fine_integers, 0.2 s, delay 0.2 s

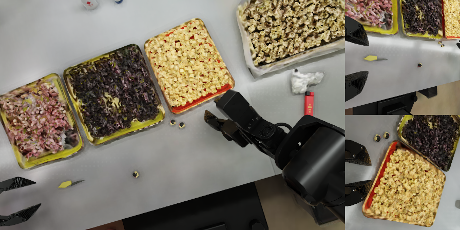R 350 -164 52, 50 31 -81, 54 -84 1, 29. L 260 337 99, 0 -65 -76, -100 0 -1, 50. Camera 284 -79 847, 10 3 -99, -28 -96 -6
34975,-16390,5191,-27295,-7959,-8814,2895,25990,33698,9921,18124,-18174,6724,4961

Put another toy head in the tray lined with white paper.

31507,-8737,4322,-26689,-9148,-8355,2982,25987,33700,9916,18125,-18174,6723,5038
